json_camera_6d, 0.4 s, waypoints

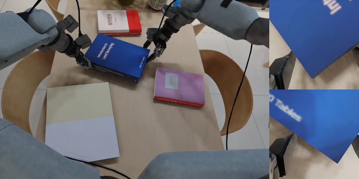R 48 -154 911, -55 55 64, -29 -83 47, 66. L -196 -111 852, 25 25 94, 61 71 -35, 66. Camera 718, 10 -52 -85
{"right": {"position": [0.048, -0.154, 0.911], "rotation": [-0.786, -0.072, -0.614, -0.289, -0.835, 0.468], "gripper": 0.066}, "left": {"position": [-0.196, -0.111, 0.852], "rotation": [0.754, -0.657, -0.021, 0.610, 0.711, -0.351], "gripper": 0.066}}

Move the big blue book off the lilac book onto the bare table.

{"right": {"position": [0.023, -0.147, 0.900], "rotation": [-0.742, -0.086, -0.665, -0.314, -0.832, 0.458], "gripper": 0.062}, "left": {"position": [-0.168, -0.115, 0.850], "rotation": [0.767, -0.639, -0.061, 0.577, 0.727, -0.373], "gripper": 0.062}}
